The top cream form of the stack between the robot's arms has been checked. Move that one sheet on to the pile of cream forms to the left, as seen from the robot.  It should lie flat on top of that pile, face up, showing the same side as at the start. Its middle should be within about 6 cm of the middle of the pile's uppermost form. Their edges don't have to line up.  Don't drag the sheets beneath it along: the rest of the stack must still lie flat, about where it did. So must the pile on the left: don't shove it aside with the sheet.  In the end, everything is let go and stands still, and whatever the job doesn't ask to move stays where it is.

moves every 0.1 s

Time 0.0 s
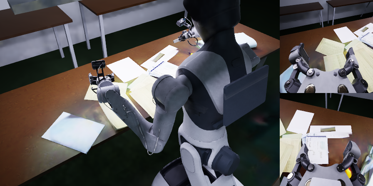C542 R564691616437558552562497578121e638701529 L441684498469526592595502531121e518713408

L510507492501500497500
L520515484502500493500
L525520479503500492500
L525519479503500492492
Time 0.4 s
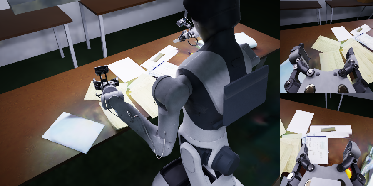C542 R564691616437558552562497578121e638701529 L449689492472525593595493531119e527713404

L525520479503499491492
L524520480503499491494
L525520480503500491494
L525520480503500491495
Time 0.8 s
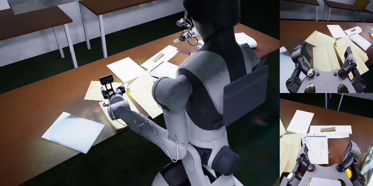C542 R564691616437558552562497578121e638701529 L459696484475523594593479530110e542710397

L525520480502499491500e533484474
L525521480502499490494e531481470
L527522481502501490494
L527522482503501490500
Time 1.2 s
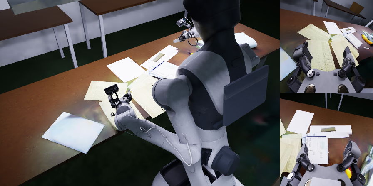C542 R564691616437558552562497578121e638701529 L469704477479522595590466528103e555703388

L526522482503499489494e526475475
L526522482503499488494e523472471
L529524483503501489500
L528523484503500489493
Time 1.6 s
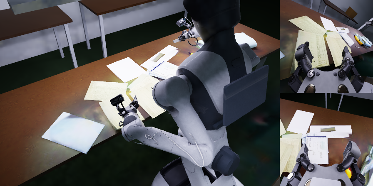C542 R564691616437558552562497578121e638701529 L480712470482520596584452526096e564694380

L527523485504499487494e514473478
L527521485504500488500e507473473
L530525486503501487493
L529524487504501486493
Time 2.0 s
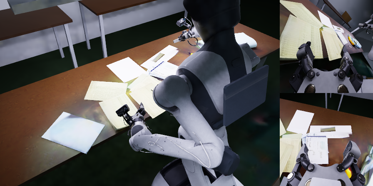C542 R564691616437558552562497578121e638701529 L491720465485517597574437522088e568685373

L526521489504500488500e500481482
L525521490504500488493e496481479
L530524491504501485494
L524519493503500488500
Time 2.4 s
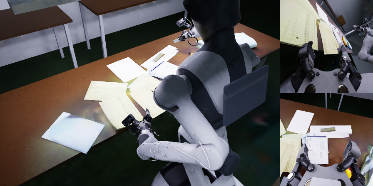C542 R564691616437558552562497578121e638701529 L501729461488513598562423518080e568679368

L523519495504500488493e491492487
L526520496506500485493e486494484
L523518496503502488500
L521517499503501488493
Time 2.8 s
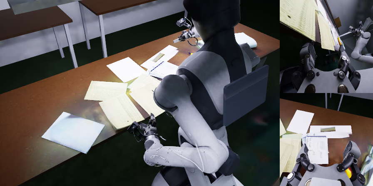C542 R564691616437558552562497578121e638701529 L509735460489509599547413513072e565678364

L524519501505500485494
L518515501503501490500
L515513503504501491493e484504492
L516513505505500489493e480507492
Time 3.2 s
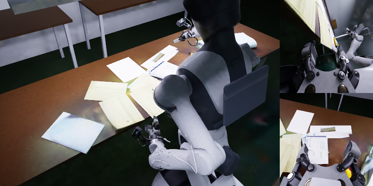C542 R564691616437558552562497578121e638701529 L516741461490505599532406508063e561679363

L519514504504501489495
L513510505503501492491
L509509506502501495492
L509507506501501496495
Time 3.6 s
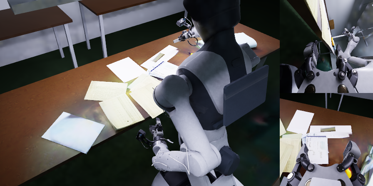C542 R564691616437558552562497578121e638701529 L521746462491502600522403504053e557682363

L507506505501500497500
L506505504501500497500
L506505504e491504498
L506504504501500498500e489503497
